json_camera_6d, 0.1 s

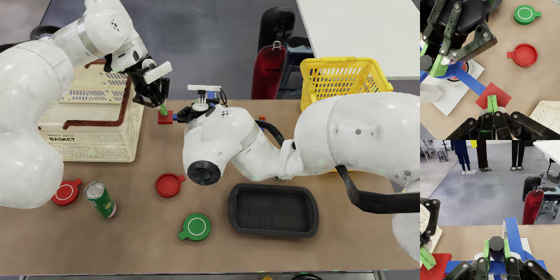R -27 -102 920, -4 -50 87, 100 -3 3, 23. L -139 -86 925, 41 79 45, -68 59 -43, 0. Camera 864, 2 -57 -82
{"right": {"position": [-0.027, -0.102, 0.920], "rotation": [-0.008, -0.868, -0.496, 0.999, -0.028, 0.033], "gripper": 0.023}, "left": {"position": [-0.139, -0.086, 0.925], "rotation": [0.615, 0.131, -0.778, -0.677, 0.594, -0.435], "gripper": 0.000}}

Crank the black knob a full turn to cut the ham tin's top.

{"right": {"position": [-0.027, -0.079, 0.906], "rotation": [-0.005, -0.869, -0.495, 0.999, -0.024, 0.033], "gripper": 0.000}, "left": {"position": [-0.138, -0.081, 0.932], "rotation": [0.616, 0.134, -0.776, -0.677, 0.594, -0.435], "gripper": 0.000}}
